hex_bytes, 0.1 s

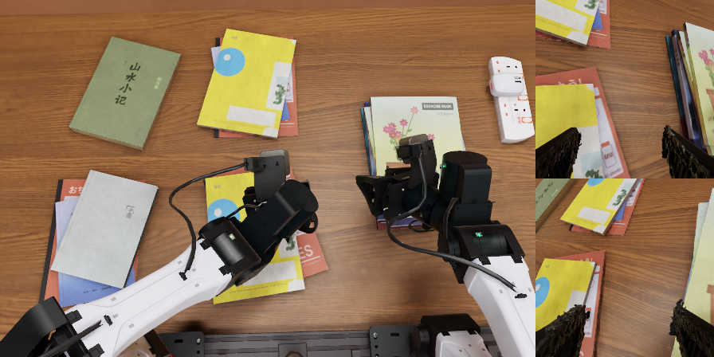R 191 749 255, -49 63 59, 87 35 35, 58. L 38 758 240, 29 69 66, 93 -36 -3, 58. Camera 897, 0 95 32, 100 0 0

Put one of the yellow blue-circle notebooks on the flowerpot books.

7926FE83280B8547F15B07CC71376F80B7AA7FA5B7
